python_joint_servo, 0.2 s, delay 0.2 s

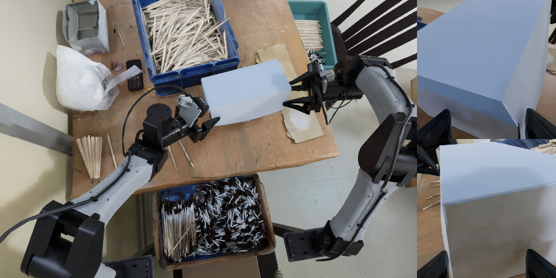R joints -16 132 108 -83 -74 -98, 439 -269 147, 19 94 -27, 96 -24 -16, 61. L joints -30 111 64 25 29 7, 419 -28 142, 46 -83 -32, -87 -50 6, 61. Camera 150 12 760, 29 -4 -96, -15 -99 0
right.servo_j([-0.283, 2.308, 1.883, -1.444, -1.284, -1.715])
right.gripper.move(0.061)
left.servo_j([-0.526, 1.941, 1.126, 0.439, 0.511, 0.126])
left.gripper.move(0.061)

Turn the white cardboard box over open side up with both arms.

right.servo_j([-0.238, 2.142, 1.742, -1.423, -1.325, -1.311])
right.gripper.move(0.060)
left.servo_j([-0.556, 1.858, 1.143, 0.374, 0.636, -0.186])
left.gripper.move(0.060)
